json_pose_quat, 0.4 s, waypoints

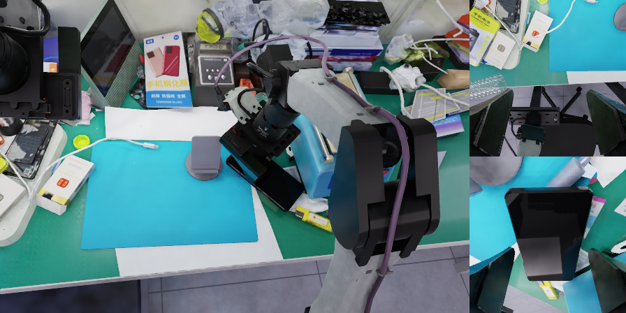R 348 -176 45, 4 18 -98, 72 -68 -10, 87. L 279 173 308, 45 0 -89, 0 -100 0, 87. Camera -5 3 725, 47 -16 -87, -7 -99 14
{"right": {"position": [0.348, -0.176, 0.045], "rotation": [0.075, -0.916, -0.390, -0.053], "gripper": 0.087}, "left": {"position": [0.279, 0.173, 0.308], "rotation": [0.002, 0.973, 0.000, 0.231], "gripper": 0.087}}

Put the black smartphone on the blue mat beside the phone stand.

{"right": {"position": [0.347, -0.175, 0.034], "rotation": [0.073, -0.916, -0.390, -0.052]}}
